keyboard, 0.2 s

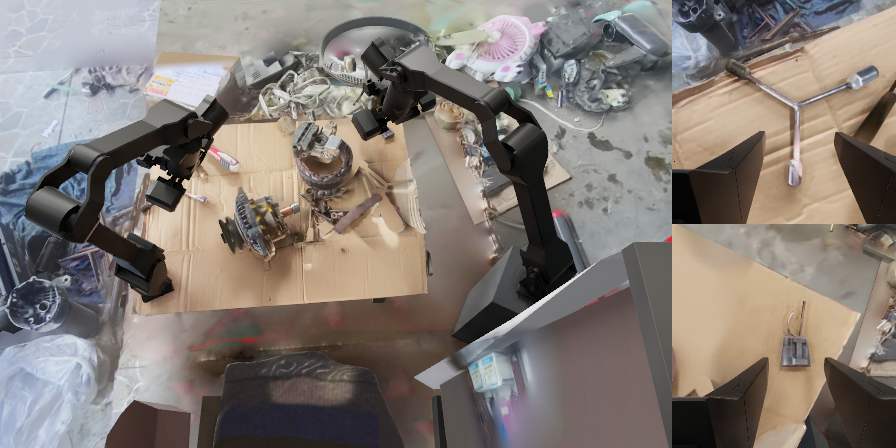R 117 943 653, -8 98 15, 87 -1 49, 41. L -346 922 499, -37 93 8, 33 5 94, 50. Camera 990, -1 92 39, 100 1 0

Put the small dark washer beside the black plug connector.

R> a8 r31 s45 k2 q5
